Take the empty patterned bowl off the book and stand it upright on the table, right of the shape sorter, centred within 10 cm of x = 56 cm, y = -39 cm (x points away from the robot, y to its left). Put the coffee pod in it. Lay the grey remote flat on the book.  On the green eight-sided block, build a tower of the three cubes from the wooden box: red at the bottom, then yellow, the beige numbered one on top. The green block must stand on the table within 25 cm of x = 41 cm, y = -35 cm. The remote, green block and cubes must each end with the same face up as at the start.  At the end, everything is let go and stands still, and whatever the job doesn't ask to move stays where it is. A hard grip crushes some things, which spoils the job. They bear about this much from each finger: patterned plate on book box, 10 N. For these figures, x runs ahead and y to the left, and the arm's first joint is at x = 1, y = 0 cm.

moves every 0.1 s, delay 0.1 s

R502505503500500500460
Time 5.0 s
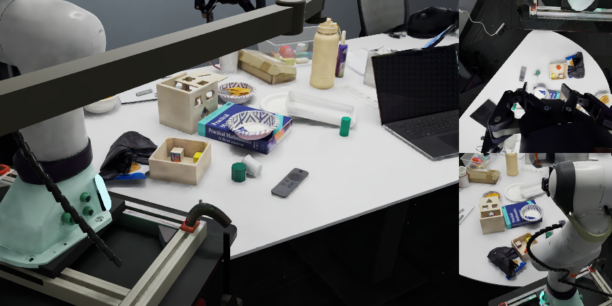C531 R499572486502600494408505539087e421470405

R505509505500500500460
R512522514501500502460
R518534522502501504460
R526549532505502510467
R533559539507503516476
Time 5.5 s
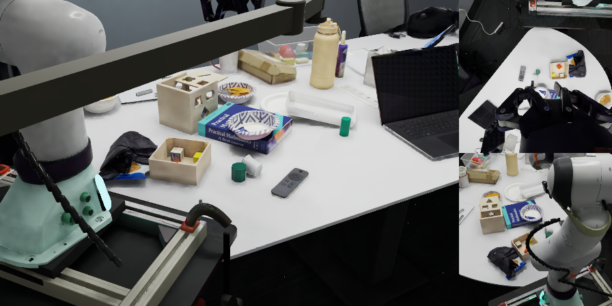C531 R501579490499600496409501541046e426470412

R540565544510504521486
R546569547511505523500
R549571549512505523500
R550572550512505523500
R548573550512504524500
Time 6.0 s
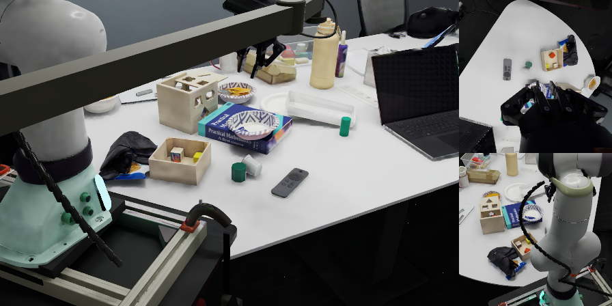C531 R512602504471595513417468546032e446476438

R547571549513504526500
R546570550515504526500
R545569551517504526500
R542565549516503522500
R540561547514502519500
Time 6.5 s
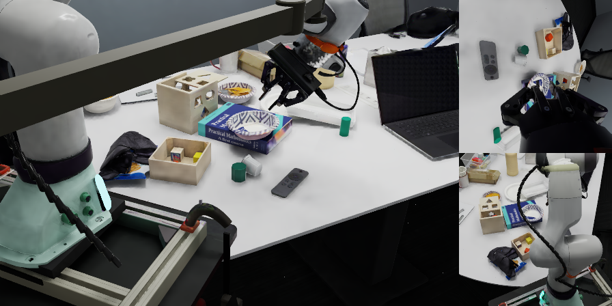C531 R525628518446579531435438544032e471500459

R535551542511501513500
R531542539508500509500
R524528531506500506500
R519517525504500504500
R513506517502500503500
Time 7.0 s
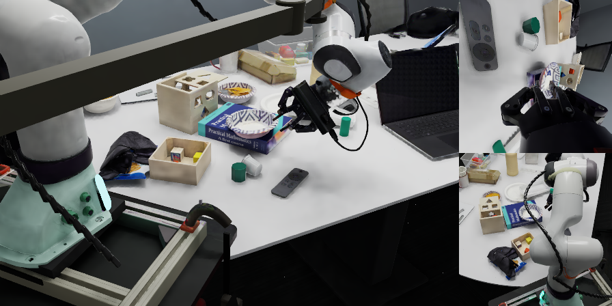C531 R533645528439570537442428539032e486524463

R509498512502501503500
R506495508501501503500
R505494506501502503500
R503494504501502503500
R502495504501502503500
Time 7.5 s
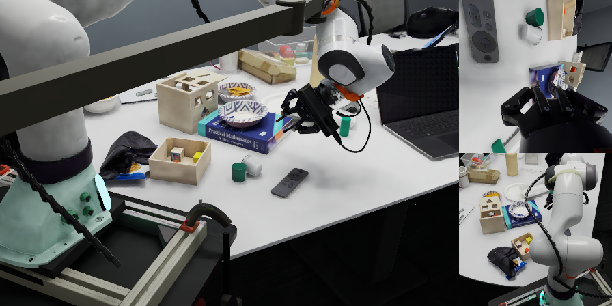C531 R535646530438569538442428538032e488529463

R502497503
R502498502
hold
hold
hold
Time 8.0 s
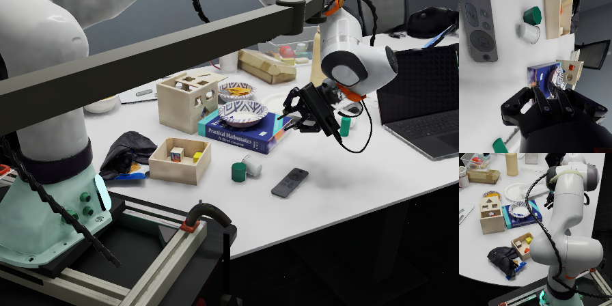C531 R536645531437567539445426538032e489530462

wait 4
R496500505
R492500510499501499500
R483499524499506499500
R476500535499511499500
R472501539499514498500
